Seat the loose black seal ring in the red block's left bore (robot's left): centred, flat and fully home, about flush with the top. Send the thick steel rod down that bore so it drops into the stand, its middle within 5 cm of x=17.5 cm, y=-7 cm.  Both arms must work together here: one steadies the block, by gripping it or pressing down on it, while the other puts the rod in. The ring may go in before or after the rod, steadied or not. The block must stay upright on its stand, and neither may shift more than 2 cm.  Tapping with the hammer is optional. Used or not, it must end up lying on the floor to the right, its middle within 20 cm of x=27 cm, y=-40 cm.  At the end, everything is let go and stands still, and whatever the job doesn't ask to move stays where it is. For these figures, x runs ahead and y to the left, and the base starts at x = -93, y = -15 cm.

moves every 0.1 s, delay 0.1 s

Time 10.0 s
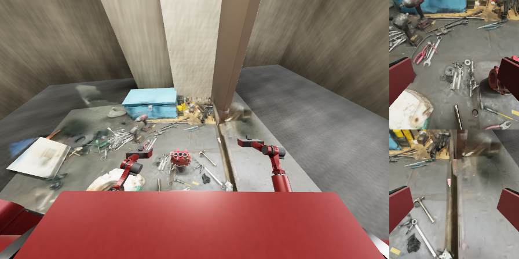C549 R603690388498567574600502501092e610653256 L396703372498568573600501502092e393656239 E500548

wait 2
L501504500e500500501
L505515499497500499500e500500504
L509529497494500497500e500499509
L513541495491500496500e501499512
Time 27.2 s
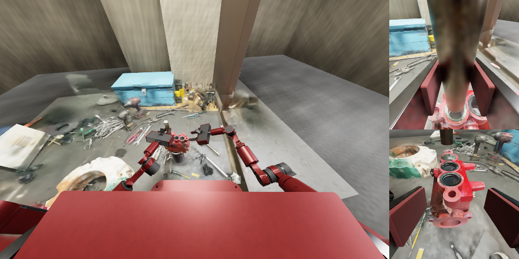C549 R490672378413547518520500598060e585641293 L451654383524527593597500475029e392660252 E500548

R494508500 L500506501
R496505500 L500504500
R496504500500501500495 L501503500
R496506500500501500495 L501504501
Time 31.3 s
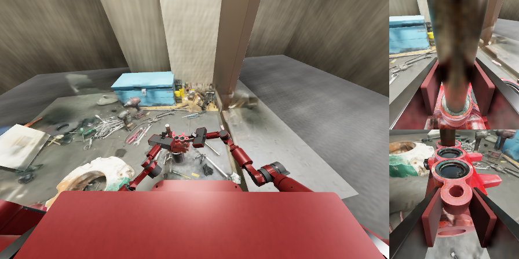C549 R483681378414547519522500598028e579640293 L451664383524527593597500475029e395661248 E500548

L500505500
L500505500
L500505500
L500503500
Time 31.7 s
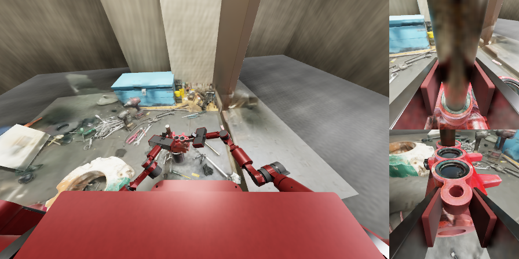C549 R483681378414547519522500598028e579640293 L451666383524526593597500475029e396661247 E500548

L500503500
L500504500
L500503500
L500503500
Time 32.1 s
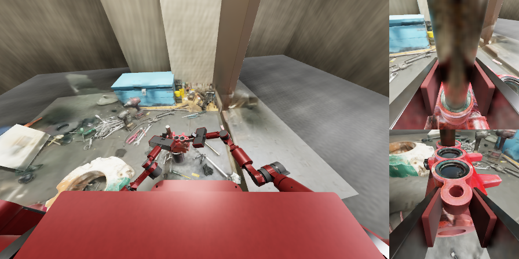C549 R483681378414547519522500598028e579640293 L451667383524526593597500475029e396661246 E500548

L500504500
L500503500
L500502500
L500503500
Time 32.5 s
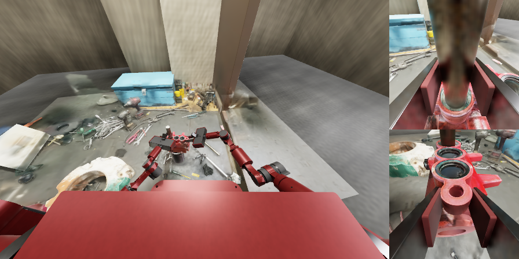C549 R483681378414547519522500598028e579640293 L451668383524526593597500475029e397661246 E500548

L500504500
L500503500
L500503500
L500503500
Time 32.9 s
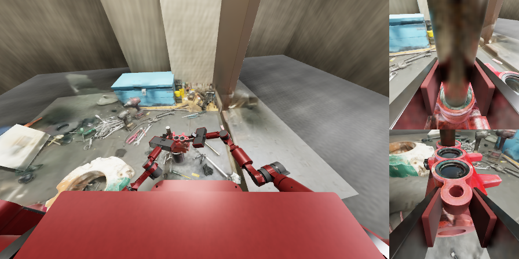C549 R483681378414547519522500598028e579640293 L451669383524526593597500475029e397661245 E500548

L500504500
L500502500
hold
hold
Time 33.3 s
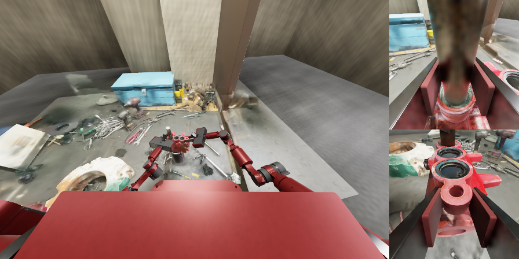C549 R483681378414547519522500598028e579640293 L451670383524526593597500475029e398661245 E500548

hold
L500501500500500500530
L500501500500500500530
L500501500500500500517
hold
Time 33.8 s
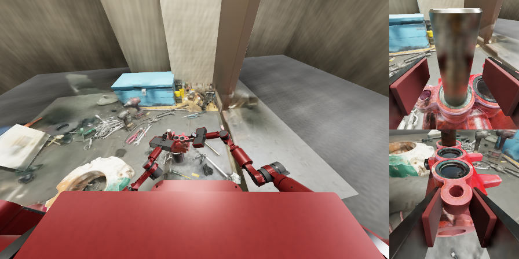C549 R483681378414547519522500598028e579640293 L452670384524526593597500475059e398661245 E500548

hold
hold
hold
hold
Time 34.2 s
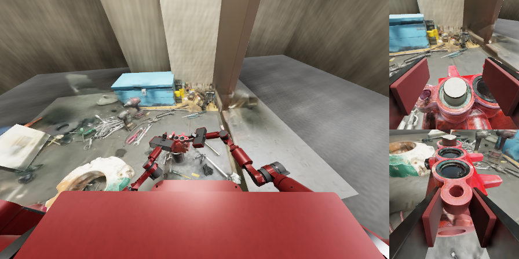C549 R483681378414547519521500598028e579640293 L451670384524526593597500475059e398661245 E500548

hold
hold
hold
hold
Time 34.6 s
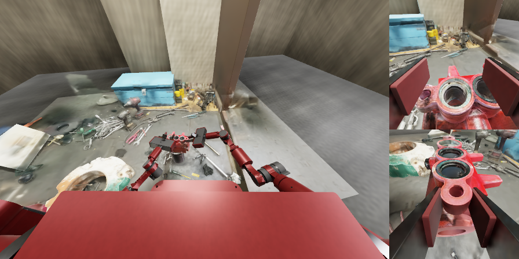C549 R483681378414547519521500598028e579640293 L451670384524526593597500475059e398661245 E500548

hold
hold
L491498496499498502500e497501496
L468493487498493505500e493501486
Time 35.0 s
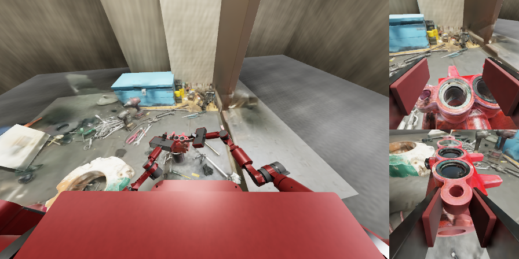C549 R483681378414547519521500598028e579640293 L451669384523526594597500476059e397662244 E500548

L445489475496489507500e489501474
L432490461492487509500e487501465
L432492453489488509500e487499464
L444496455489491507500e489498469
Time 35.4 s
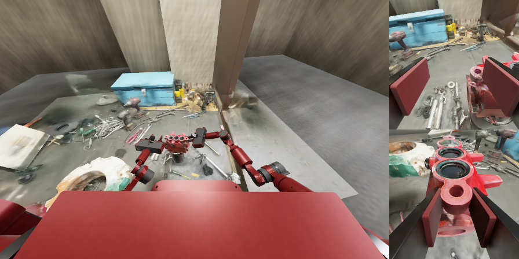C549 R483681378414547519521500598028e579640293 L427663371504535593599511491059e394662234 E500548

L467499470493496504500e493498480
L488500488e497499492
L498501497
hold
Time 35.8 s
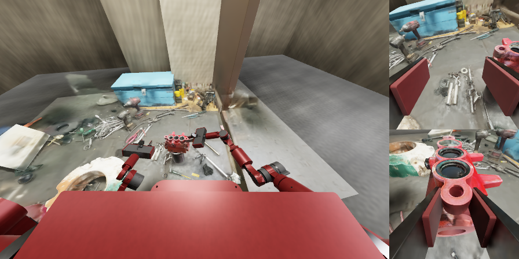C549 R483681378414547519521500598028e579640293 L415662361497543590599516496059e391661227 E500548

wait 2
L500505501499499500500e503501502
L500518504496499502500e506502505
L500533508492499503500e508502511
L500547511489499503500e511502516
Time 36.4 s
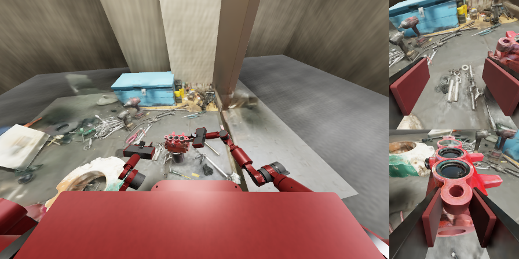C549 R483681378414547519521500598028e579640293 L414668362495547588598518496059e392661228 E500548

L499560511485499504500e514502520
L498570508482499505500e516502523
L498575504480498503500e518501526
L500580498478498502500e520499528
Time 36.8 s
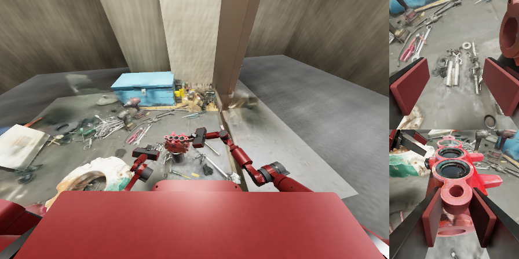C549 R483681378414547519521500598028e579640293 L413696365490567574597523492059e399662237 E500548

L503579491477499501500e521498529
L507576484476499499500e522497530
L511571476475499498500e522495529
L516563471476499496500e521494529
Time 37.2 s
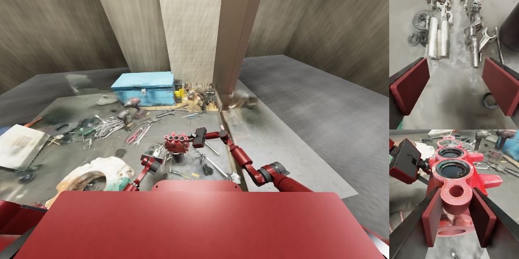C549 R483681378414547519521500598028e579640293 L415731358488589544597520486059e407661249 E500548

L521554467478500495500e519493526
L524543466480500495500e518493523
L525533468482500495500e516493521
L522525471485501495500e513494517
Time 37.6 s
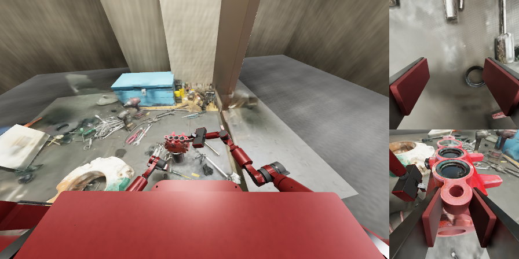C549 R483681378414547519521500598028e579640293 L423753343494599513598508481059e415658259 E500548

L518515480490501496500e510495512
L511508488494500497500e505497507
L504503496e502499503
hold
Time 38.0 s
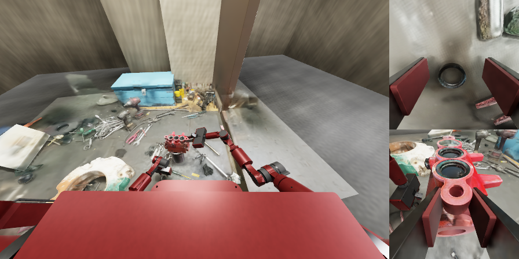C549 R483681378414547519521500598028e579640293 L430759336500600499598500480059e419656264 E500548

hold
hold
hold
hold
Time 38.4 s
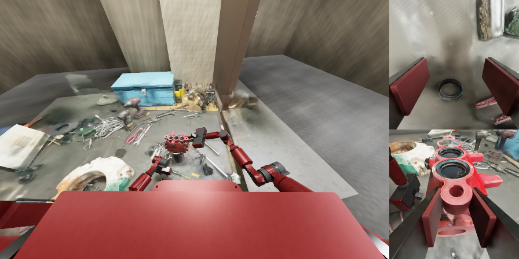C549 R483681378414547519521500598028e579640293 L430759336500600499598500480059e420656263 E500548

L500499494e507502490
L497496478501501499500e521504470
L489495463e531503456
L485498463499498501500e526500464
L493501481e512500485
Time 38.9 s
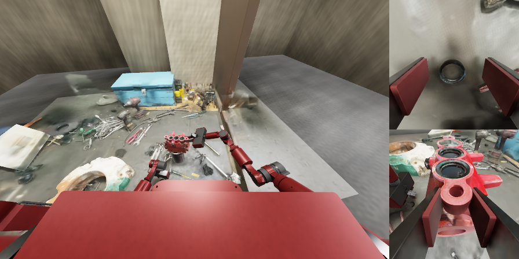C549 R483681378414547519521500598028e579640293 L427757326500600500598499479059e427656253 E500548

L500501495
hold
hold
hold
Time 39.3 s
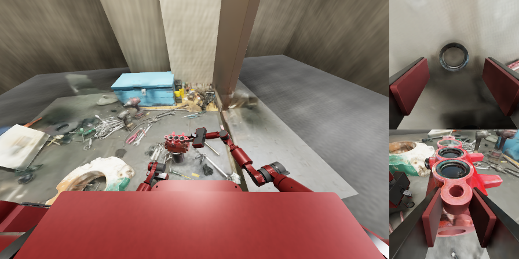C549 R483681378414547519521500598028e579640293 L425757322500600499598500481059e430656250 E500548

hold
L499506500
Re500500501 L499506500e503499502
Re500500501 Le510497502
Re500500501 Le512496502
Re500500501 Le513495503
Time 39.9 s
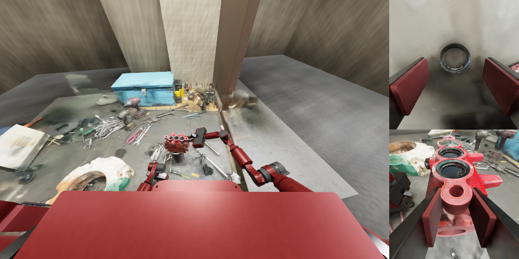C549 R483681378414547519521500598028e579640293 L425758322500600499598500480059e432655251 E500548

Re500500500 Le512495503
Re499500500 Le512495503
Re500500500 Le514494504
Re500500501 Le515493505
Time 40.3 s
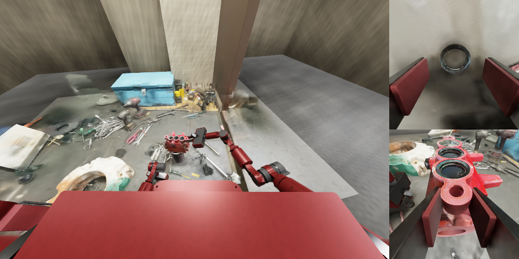C549 R483681378414547519521500598028e579640293 L425758323500600499598500481059e436653252 E500548

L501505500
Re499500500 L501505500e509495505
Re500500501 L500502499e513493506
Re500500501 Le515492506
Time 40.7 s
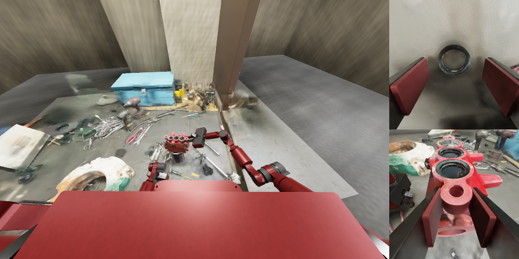C549 R483681378414547519521500598028e579640293 L425759323500600499598500481059e438652254 E500548

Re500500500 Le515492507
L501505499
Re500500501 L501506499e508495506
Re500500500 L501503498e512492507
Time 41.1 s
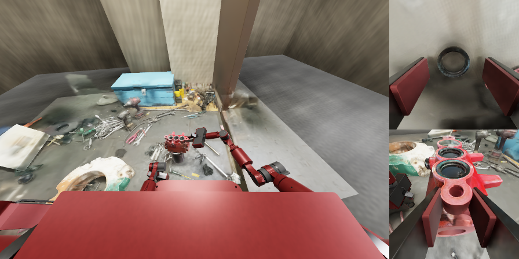C549 R483681378414547519521500598028e579640293 L425760323500600499598500481059e442650256 E500548

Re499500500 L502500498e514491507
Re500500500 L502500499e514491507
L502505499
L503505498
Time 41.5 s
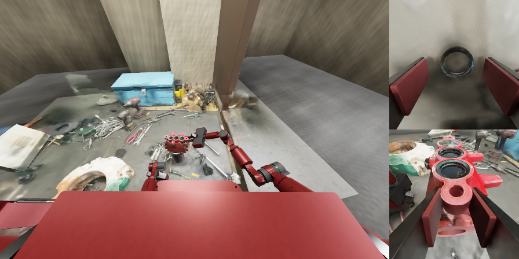C549 R483681378414547519521500598028e579640293 L425761323500600499598500481059e444648258 E500548

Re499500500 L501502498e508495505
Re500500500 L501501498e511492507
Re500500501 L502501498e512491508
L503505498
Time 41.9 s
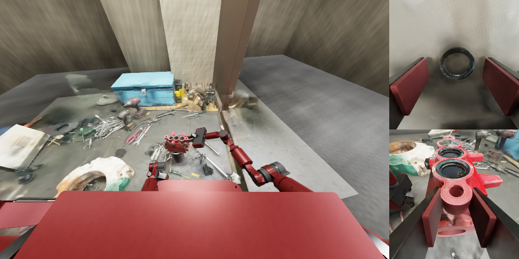C549 R483681378414547519521500598028e579640293 L424762323500600499598500481059e445647260 E500548

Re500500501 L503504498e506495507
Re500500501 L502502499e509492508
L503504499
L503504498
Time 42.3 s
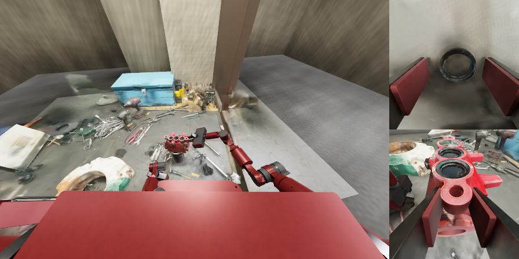C549 R483681378414547519521500598028e579640293 L425763323500600499598500481059e447645262 E500548

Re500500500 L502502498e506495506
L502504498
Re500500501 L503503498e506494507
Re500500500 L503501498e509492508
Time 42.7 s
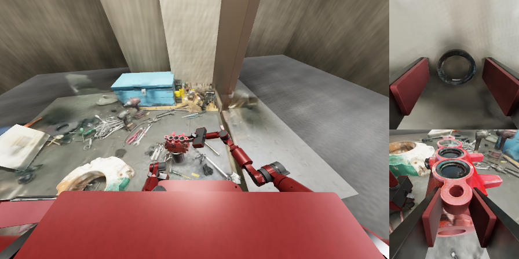C549 R483681378414547519521500598028e579640293 L425764323500600499598500481059e447645263 E500548

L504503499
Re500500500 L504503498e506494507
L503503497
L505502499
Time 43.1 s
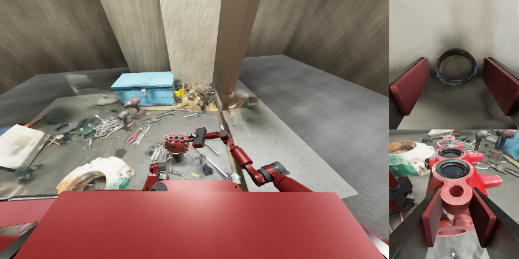C549 R483681378414547519521500598028e579640293 L425765323500600499598500481059e448643265 E500548

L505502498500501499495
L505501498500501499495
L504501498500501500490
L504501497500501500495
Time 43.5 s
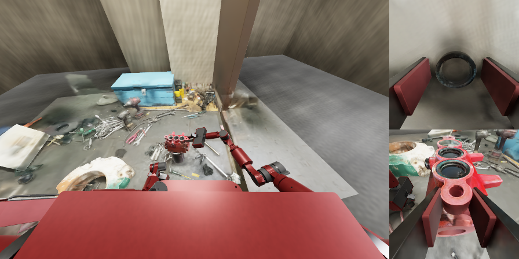C549 R483681378414547519521500598028e579640293 L425765323500600499598500481052e448643266 E500548

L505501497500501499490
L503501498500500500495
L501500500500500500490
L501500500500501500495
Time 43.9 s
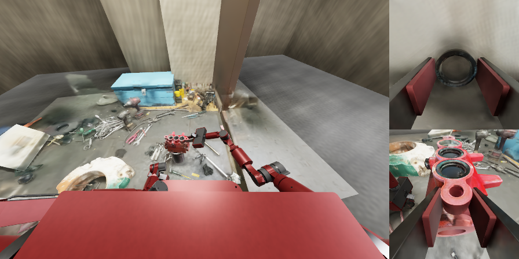C549 R483681378414547519521500598028e579640293 L425765323500600500598500480041e449643266 E500548

L500501500500500500490
L501501499500500500495
L500500500500500500490
L500500500500500500495
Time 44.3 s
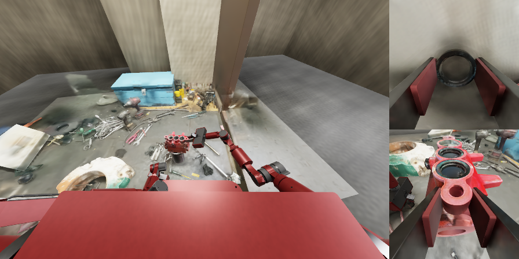C549 R483681378414547519521500598028e579640293 L425765323500600499598500480039e449642266 E500548

L500501500500500500495
L500497499500500500495
L500491500500500500505
L501489500
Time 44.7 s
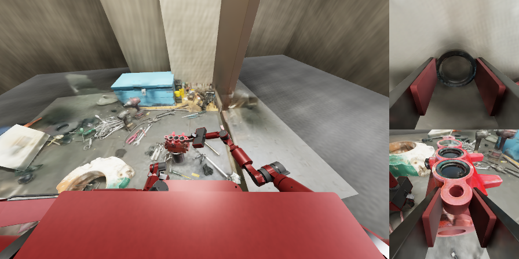C549 R483681378414547519521500598028e579640293 L425764323500600500598500480039e450642266 E500548

L501488500
L501489500
L501494500
hold
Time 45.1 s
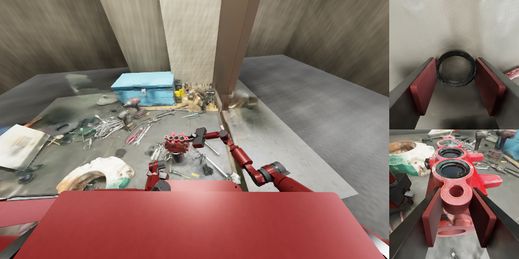C549 R483681378414547519521500598028e579640293 L426759323500600500598500480039e453640265 E500548

hold
hold
L498497503e499501501
L495487511e499500504
L491474521500499502500e498499507
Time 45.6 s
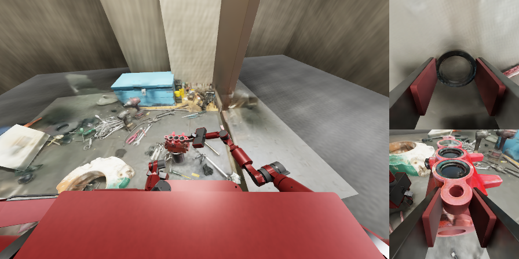C549 R483681378414547519521500598028e579640293 L425757324500600499598500480039e453640266 E500548

L488461529e498499509
L489449535500499502500e497498512
L492438538501498502500e497497513
L495429537502498501500e497497514
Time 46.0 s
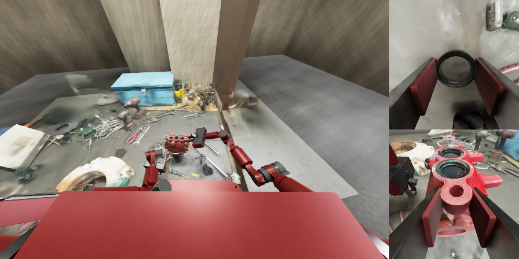C549 R483681378414547519521500598028e579640293 L421738336497600499598503482039e452639270 E500548

L500424533502498499500e497496515
L506421527502498499500e498495516
L510421521503499498500e499494516
L513425513503500497500e498494515
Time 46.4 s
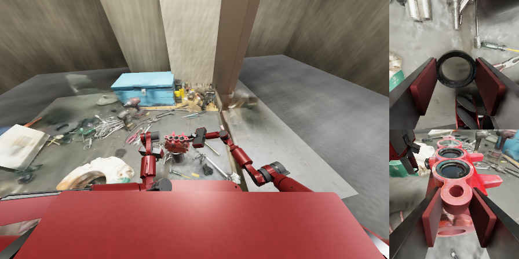C549 R483681378414547519521500598028e579640293 L421705349498600502599502485039e451637276 E500548

L515431506502500497500e498495514
L515441501502501497500e499495512
L513452498502501498500e500495509
L510466496501501498500e500497507
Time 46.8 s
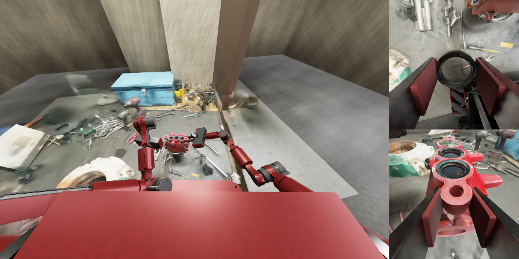C549 R483681378414547519521500598028e579640293 L427677352502600505599499484039e451635281 E500548

L507481497e500498504
L503494500e500500501
hold
hold
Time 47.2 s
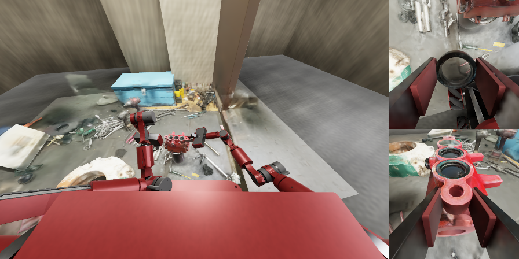C549 R483681378414547519521500598028e579640293 L430669351504600505599497484039e451634283 E500548

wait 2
L503499507501501500500e497501502
L513497523502503500500e489500511
L525494540503505500500e480497523
L531494547502505500500e473493531
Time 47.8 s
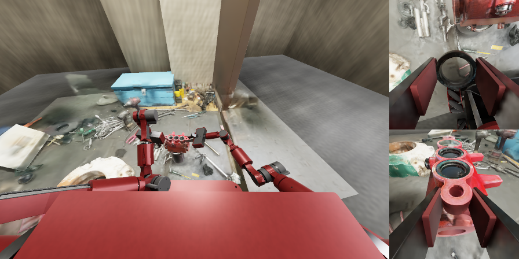C549 R483681378414547519521500598028e579640293 L434669358504600507598497481039e447633287 E500548

L530497543499504501500e469489536
L524502534496502502500e468486536
L514505524495499503500e470484533
L505506515495498503500e475486526
